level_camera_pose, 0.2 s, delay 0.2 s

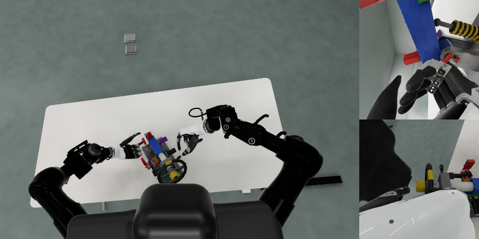R -8 899 273, -55 50 -66, -44 50 74, 30, tips -36 121 221, -30 166 204, -40 120 159, -60 125 150, -80 130 142. L -202 1111 409, 64 7 77, 10 98 -18, 70, tips 35 100 227, 27 186 204, 41 123 159, 61 128 151, 82 135 145. Camera 1224, -1 91 41, 100 2 0
R498725318445550434456550574030t500500500i500500500m500500500r500500500l500500500 L449778352564507577510598482070t500500500i500500500m500500500r500500500l500500500

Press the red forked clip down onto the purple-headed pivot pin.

R498725318445550434456550575034 L449776352565506576510598484075i500499500
